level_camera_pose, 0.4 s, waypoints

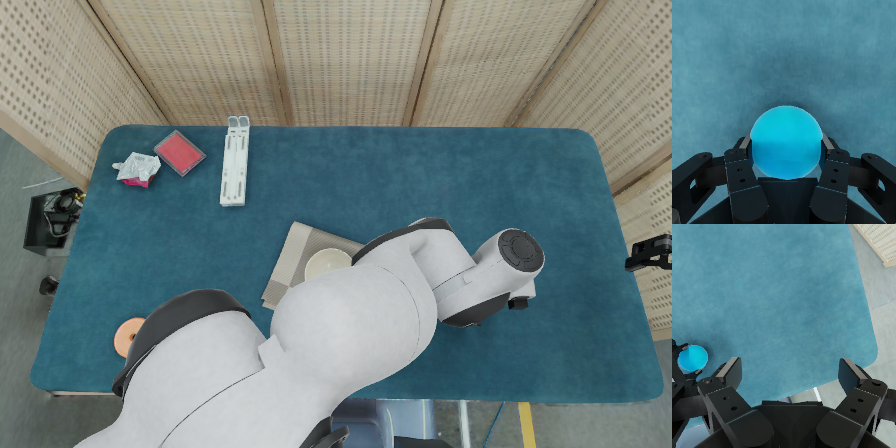R 524 584 143, 0 100 -1, 92 0 -39, 85. L 269 825 145, 2 100 -5, -1 -5 -100, 52. Camera 864, -1 93 38, 100 1 0
R631646286500600499592500461085 L567706286502600495499495400052

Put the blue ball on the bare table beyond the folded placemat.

L568707288500600500499500400012
